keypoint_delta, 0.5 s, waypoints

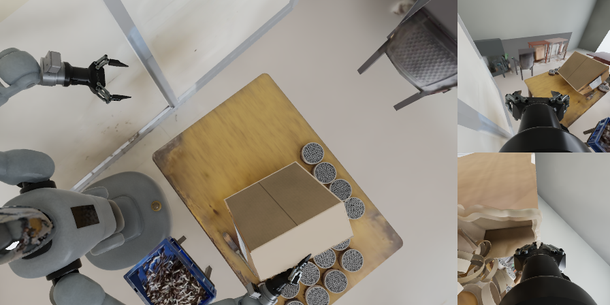R 270 1129 -199, 63 -37 68, 30 -69 -65, 7. L -314 951 357, 80 59 10, 13 0 -99, 101. Camera 1391, 0 99 14, 100 0 0

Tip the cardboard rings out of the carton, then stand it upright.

R485505520502495496498505504
